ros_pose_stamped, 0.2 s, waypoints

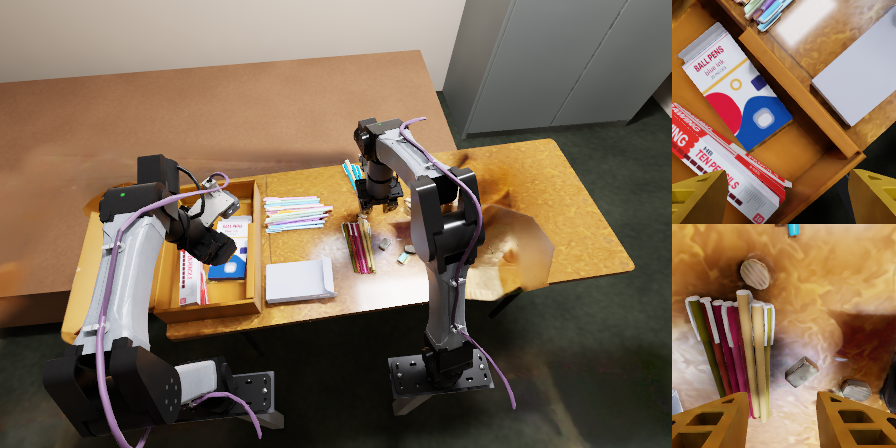R 377 -147 100, -3 0 -100, 5 -100 0, 32. L 262 208 211, 28 -22 -94, -66 -75 -2, 61. Camera -128 -14 854, 53 -3 -85, -10 -99 -2
right_pose: {position: {x: 0.3773, y: -0.1474, z: 0.0996}, orientation: {x: -1.000, y: -0.026, z: 0.015, w: 0.000}}
right_gripper: {position: 0.0320}
left_pose: {position: {x: 0.2617, y: 0.2076, z: 0.2107}, orientation: {x: 0.920, y: -0.350, z: 0.171, w: 0.052}}
left_gripper: {position: 0.0605}

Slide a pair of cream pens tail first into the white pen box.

right_pose: {position: {x: 0.3750, y: -0.1335, z: 0.0798}, orientation: {x: -0.996, y: -0.020, z: 0.089, w: -0.003}}
right_gripper: {position: 0.0319}
left_pose: {position: {x: 0.2582, y: 0.1867, z: 0.1961}, orientation: {x: 0.884, y: -0.429, z: 0.172, w: 0.074}}
left_gripper: {position: 0.0604}
